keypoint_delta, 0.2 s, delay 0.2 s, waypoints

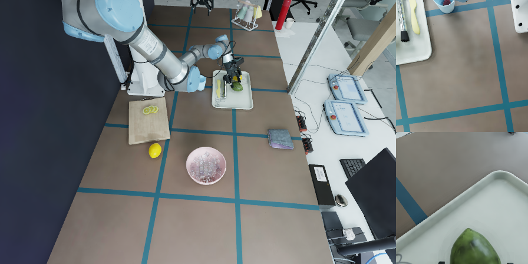R 273 964 1069, 39 82 -41, -72 -1 -69, 74. L 32 659 1401, 0 100 0, -96 0 27, 87. Camera 1013, 1 82 57, 100 -1 0

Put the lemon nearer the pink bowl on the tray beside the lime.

R451419460502502503494502497 L500500499496500502504500500
